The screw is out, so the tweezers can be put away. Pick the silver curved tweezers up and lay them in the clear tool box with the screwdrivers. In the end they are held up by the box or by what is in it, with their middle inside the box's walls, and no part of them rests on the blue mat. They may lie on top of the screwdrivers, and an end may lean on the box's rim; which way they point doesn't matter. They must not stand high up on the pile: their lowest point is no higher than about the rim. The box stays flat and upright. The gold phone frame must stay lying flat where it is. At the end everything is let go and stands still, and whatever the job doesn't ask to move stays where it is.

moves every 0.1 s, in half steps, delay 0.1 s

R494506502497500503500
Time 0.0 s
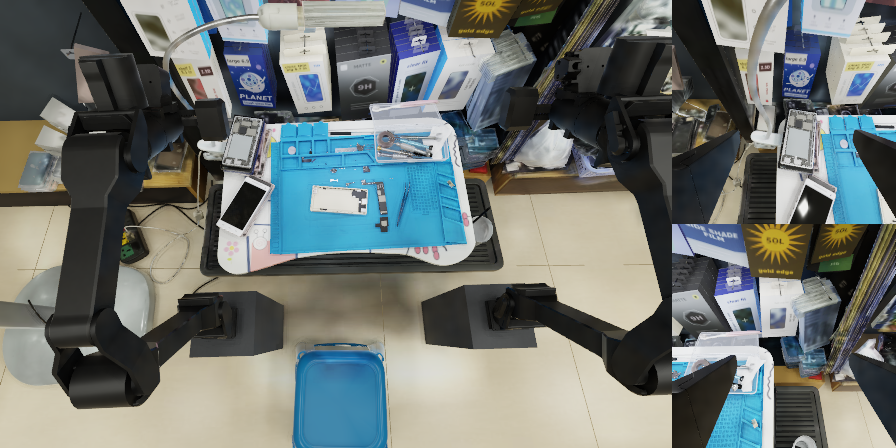C572 R585624348498563577600498504086 L430628345497566575600500504086

R479526506490500508500
R456552508480500514500
R432578507467502521500
R415600501457504523500
R404612490451508523500
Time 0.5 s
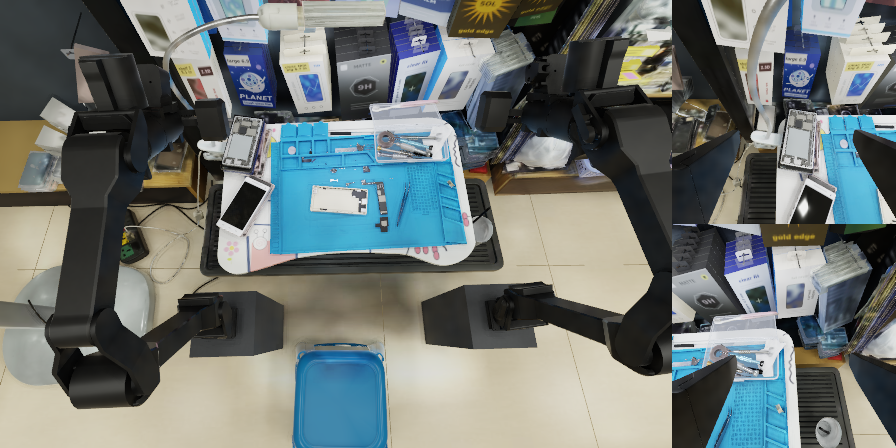C572 R573639349490578562599512501086 L430628345497566575600500504086

R396618476447512518500
R397622461444514511500
R402620446444516505500
R412614433448518499500
R425602428453518490500
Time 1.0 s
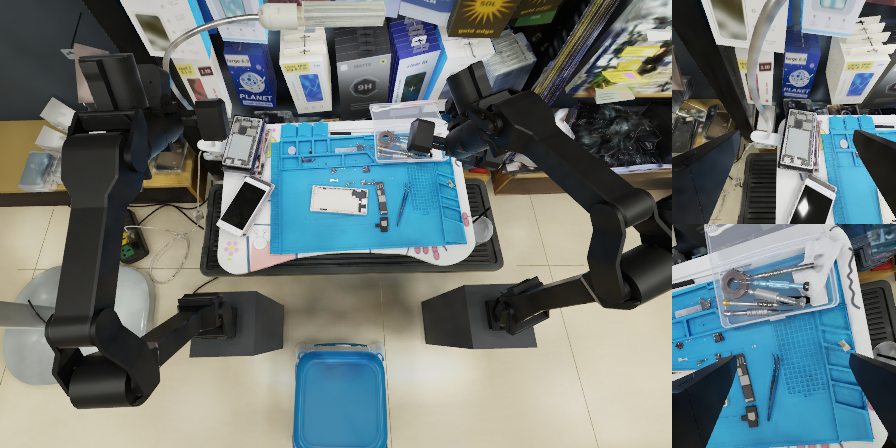C572 R550666339488596526597516484086 L430628345497566575600500504086

R440588429460516485500
R456570436469514486500
R470550451479512489500
R485530472488508492500
R495512487494502496500
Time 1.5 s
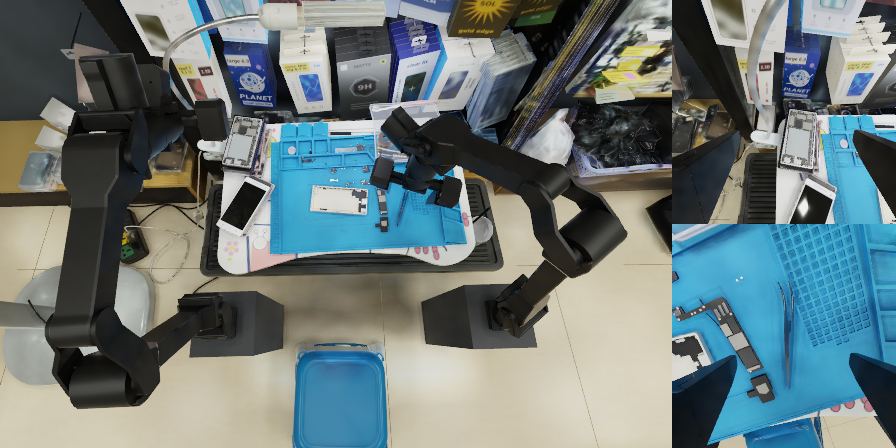C572 R538684324500600499595499469086 L430628345497566575600500504086

hold
hold
hold
hold
R498508501500500500460
R495516498500498500460
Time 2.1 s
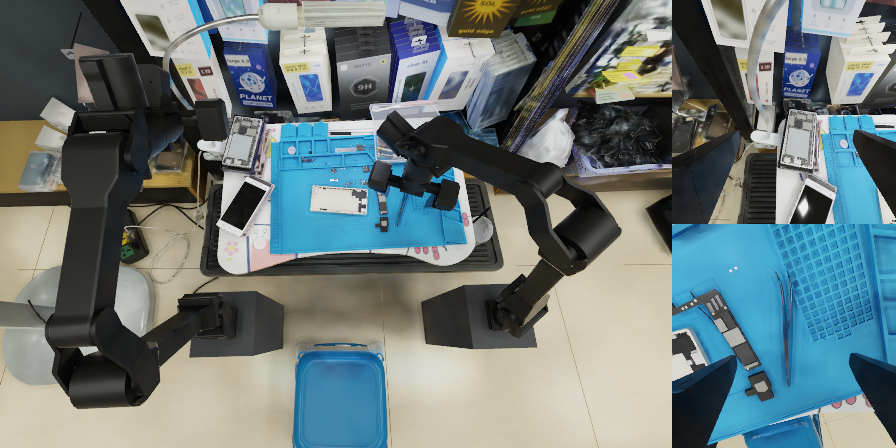C572 R538685323501600497595498469079 L430628345497566575600500504086

R494522496500496500460
R495520498500498500474
R497520497
R497522499500498500500
R497522499
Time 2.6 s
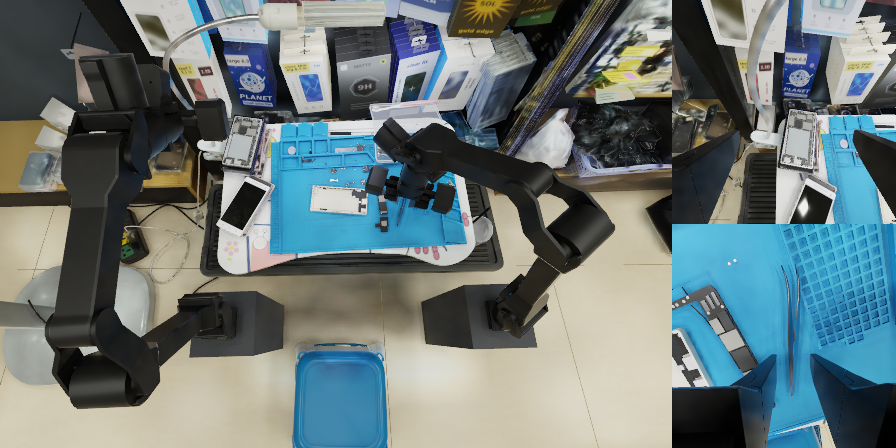C572 R537691322501600497596498471024 L430628345497566575600500504086

R499522498500496500500
R500518500
R498514501
R498510501
R500508500
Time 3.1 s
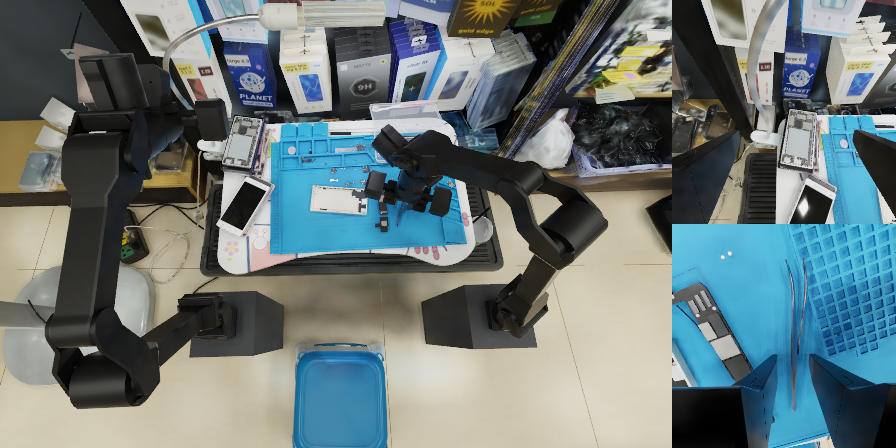C572 R536694322501600497596498472024 L430628345497566575600500504086

R500506500
R500504500
R500502500500500500476
R500500500500500500476
R500500500500500500490
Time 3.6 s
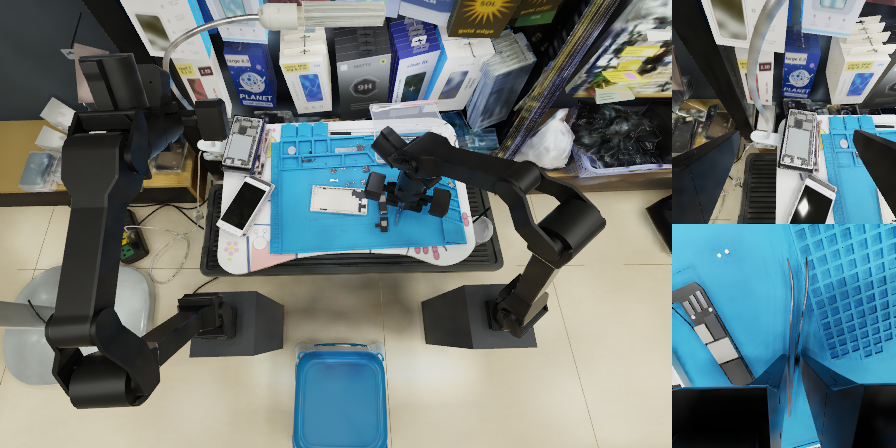C572 R536696322502600497596498472007 L430628345497566575600500504086

hold
hold
hold
R500486500
R500472500
R502458510502518499496
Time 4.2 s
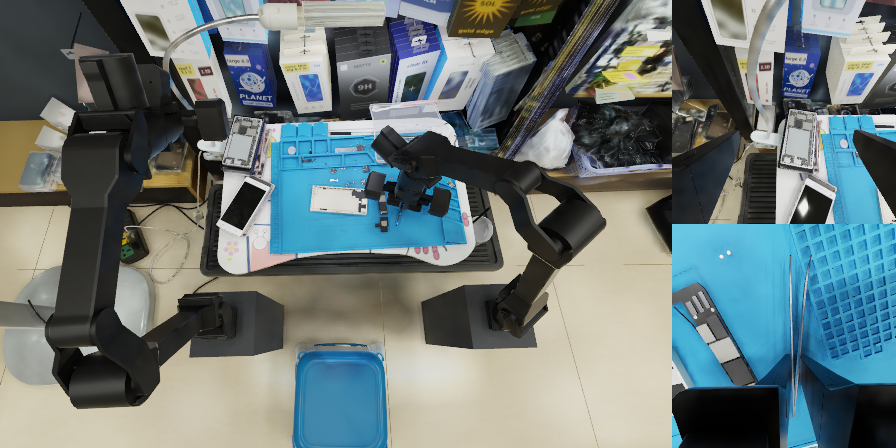C572 R536694322501600497596498472004 L430628345497566575600500504086

R504452522502534499496
R509448539500542500496
R511448551501542502496
R508470531500524500496
R502490510500508500496
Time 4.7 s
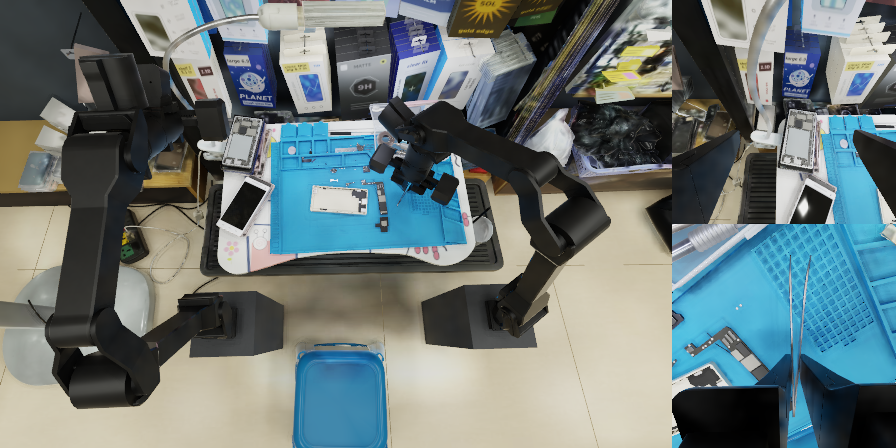C572 R538682330501600497583498445004 L430628345497566575600500504086

hold
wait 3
R500500504502504499496
R500500517502514499496
R501498530502526499496
R503498546504540500496
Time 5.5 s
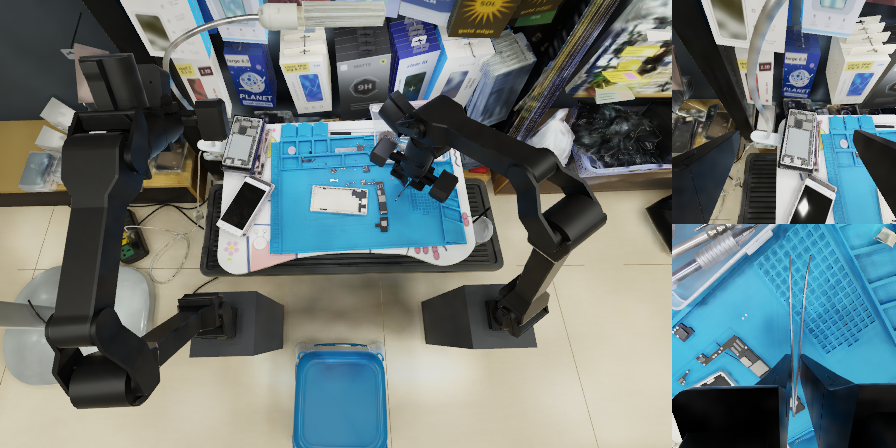C572 R538682332501600497581498441004 L430628345497566575600500504086

R503498559504548500496
R506500566505556502496
R511500573505562502496
R516504573505566502496
R517504573505566502496
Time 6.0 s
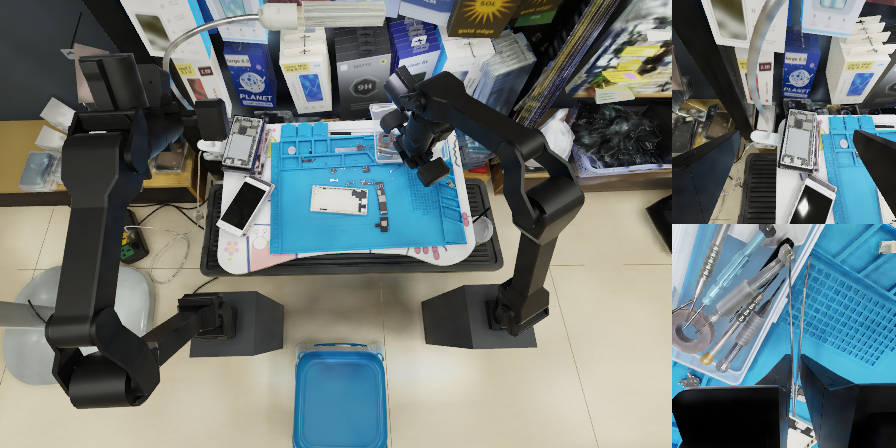C572 R539683347500600501546501411004 L430628345497566575600500504086

R523506570505564502496
R523506566505558502496
R522508558505552502496
R521508548505544502496
R516506535505534502496
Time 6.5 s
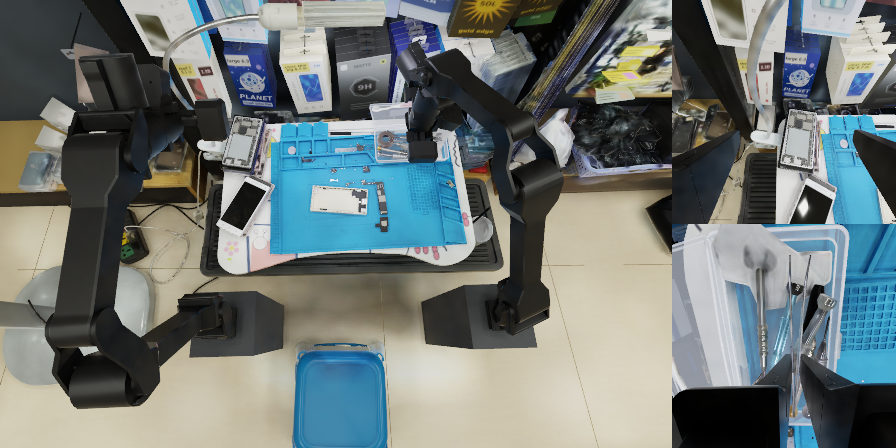C572 R544685363501600505497505400004 L430628345497566575600500504086

R511502522503522501496
R504500509500508500496
hold
hold
hold
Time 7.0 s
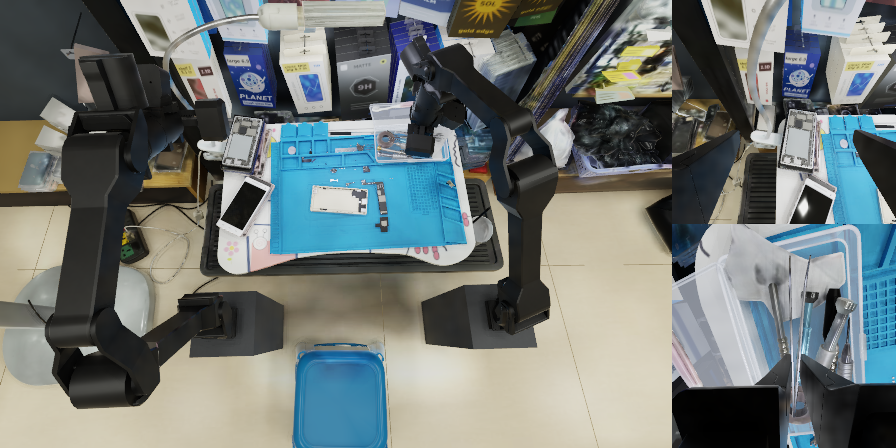C572 R546686367502600506484506402004 L430628345497566575600500504086

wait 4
R500504500
R498506501
R499510498
R497510499
R500508500
R498508501
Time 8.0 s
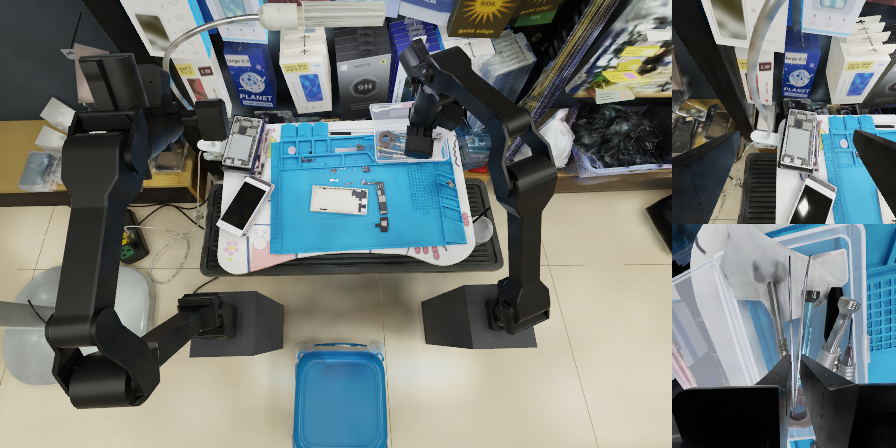C572 R546688367502600506484506401004 L430628345497566575600500504086

R499510498
R499510498
R500510500
R500508500
R500506500
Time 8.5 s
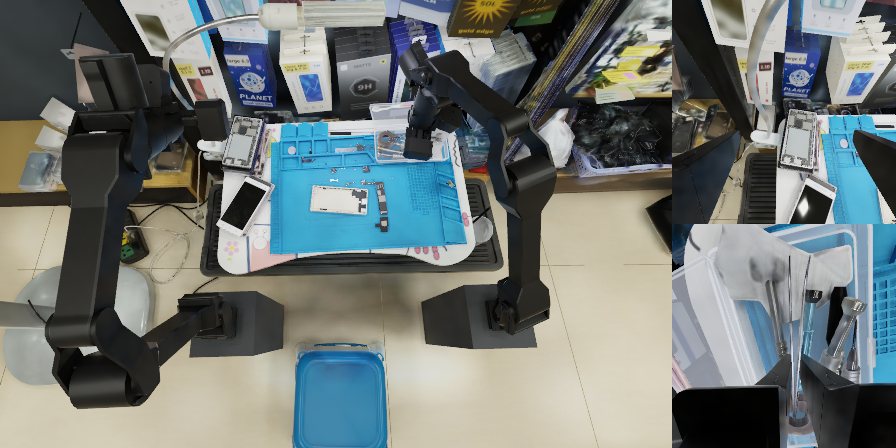C572 R546690367502600506484506401004 L430628345497566575600500504086

hold
hold
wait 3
R500500500500500500514
R500500500500500500511
R500500500500500500510
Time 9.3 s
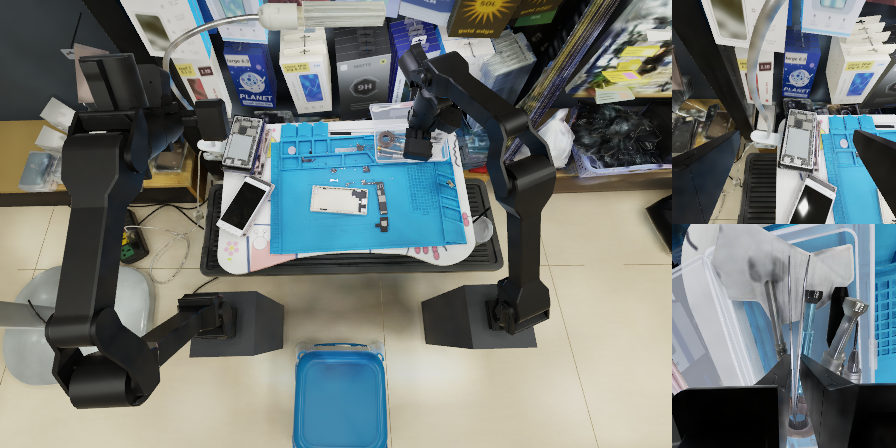C572 R546690367502600506484506401012 L430628345497566575600500504086

hold
hold
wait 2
R499486498
R501472497
R501450487500500500527
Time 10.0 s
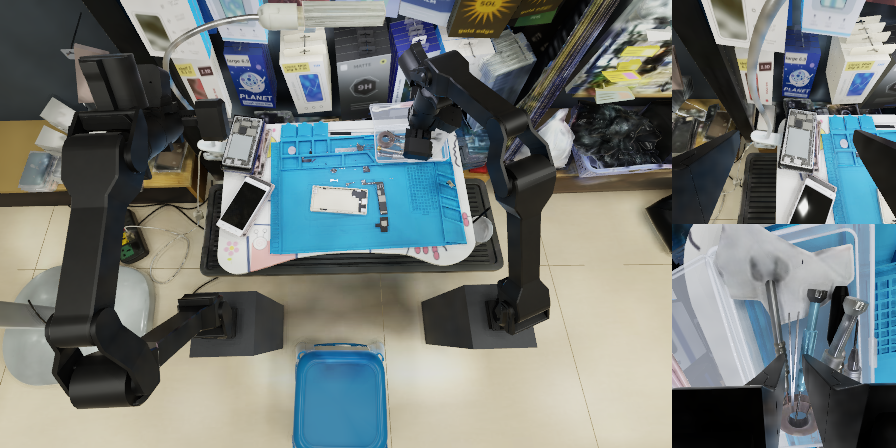C572 R545689367501600506484506401013 L430628345497566575600500504086

R504434477502500499527
R508428465500500500534
R509432458500500500517
R513444456500500500510
R513456456
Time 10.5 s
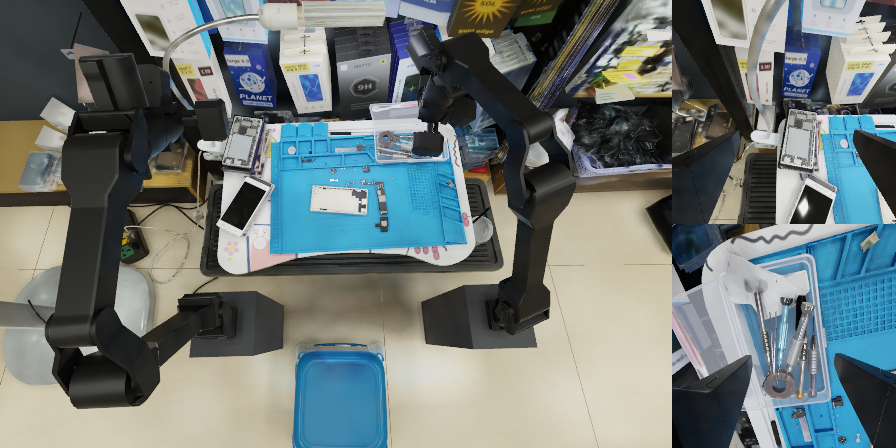C572 R548672359502600506484506401060 L430628345497566575600500504086

R507476474
R500492489
hold
hold
hold
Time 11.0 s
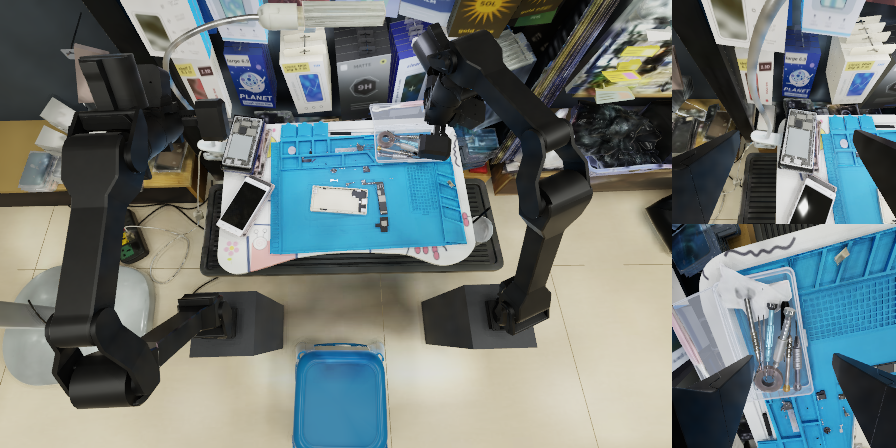C572 R548668356502600506484506401060 L430628345497566575600500504086

hold
hold
hold
hold
hold
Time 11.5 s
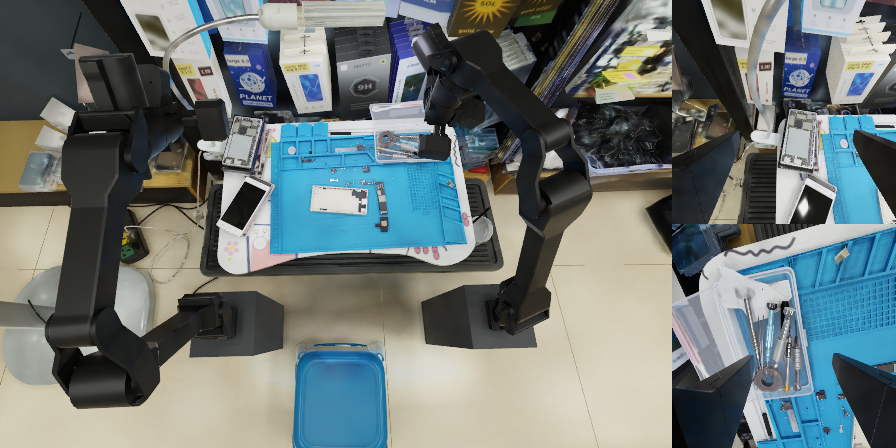C572 R548668356502600506484506401060 L430628345497566575600500504086

hold
hold
hold
hold
hold
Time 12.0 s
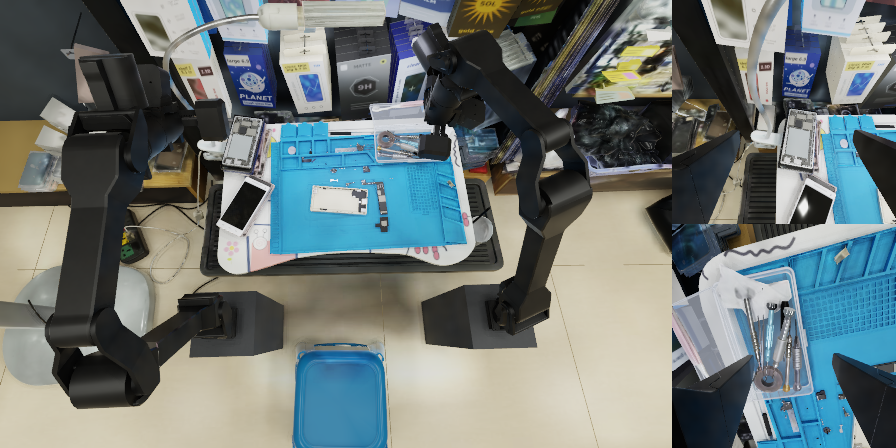C572 R548668356502600506484506401060 L430628345497566575600500504086

done
